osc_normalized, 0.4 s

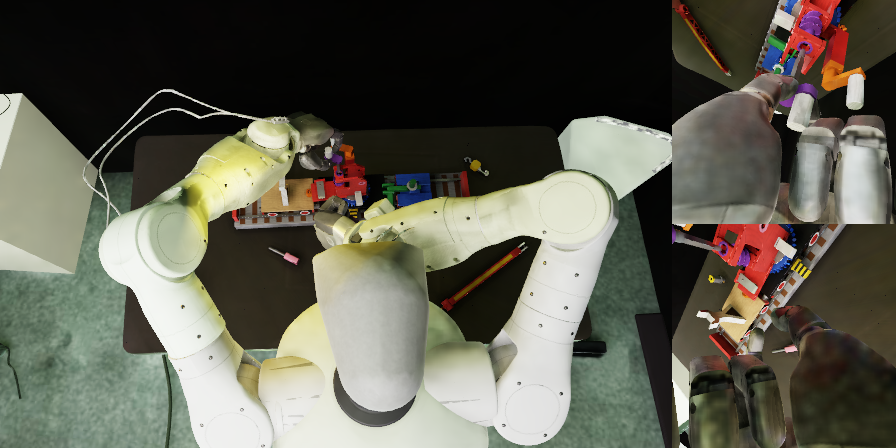R 372 32 254, 65 -14 -75, -21 -98 0, 17, tips -30 -83 197, -26 -104 195, -15 -76 99, 4 -80 92, 22 -87 79. L 510 43 268, -13 -29 -95, 92 -39 -1, 15, tips -31 92 191, -30 115 191, -12 79 97, 5 80 91, 24 86 80. Camera 3 52 1301, 32 -1 -95, -7 -100 -1

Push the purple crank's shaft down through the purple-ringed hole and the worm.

[0.000, 0.000, 0.000, 0.000, 0.000, 0.000, 0.58, 0.000, 0.000, 0.000, 0.000, 0.000, 0.000, 0.000, 0.000, 0.000, 0.000, 0.000, 0.000, 0.000, 0.000, 0.000, -0.003, 0.003, -0.036, -0.012, 0.000, -0.013, 1.00, 0.000, 0.000, 0.000, 0.000, 0.000, 0.000, 0.000, 0.000, 0.000, 0.000, 0.000, 0.000, 0.000, 0.000, 0.000]
